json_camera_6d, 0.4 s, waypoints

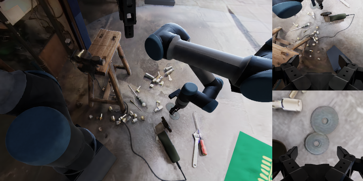R 292 146 944, 0 55 84, 83 -46 30, 85. L -28 -179 359, 0 57 82, 22 80 -55, 85. Camera 506, 0 -55 -83
{"right": {"position": [0.292, 0.146, 0.944], "rotation": [-0.554, -0.694, 0.460, 0.833, -0.464, 0.302], "gripper": 0.085}, "left": {"position": [-0.028, -0.179, 0.359], "rotation": [0.975, -0.185, 0.123, 0.222, 0.803, -0.552], "gripper": 0.085}}

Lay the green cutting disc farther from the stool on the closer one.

{"right": {"position": [0.293, 0.186, 0.991], "rotation": [-0.553, -0.694, 0.461, 0.833, -0.463, 0.303], "gripper": 0.085}, "left": {"position": [-0.028, -0.179, 0.359], "rotation": [0.975, -0.185, 0.124, 0.222, 0.803, -0.553], "gripper": 0.085}}
